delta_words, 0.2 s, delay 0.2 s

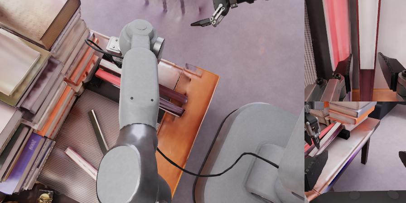R 113 775 476, -91 40 -10, -11 -1 99, 100. L -32 907 291, 2 100 -2, 37 1 93, 35. Camera 965, 0 97 23, 100 0 0

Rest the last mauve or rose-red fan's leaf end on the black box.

R right 0 L left 23 up 35 near 47 tipaway 2 cw 2 close 1
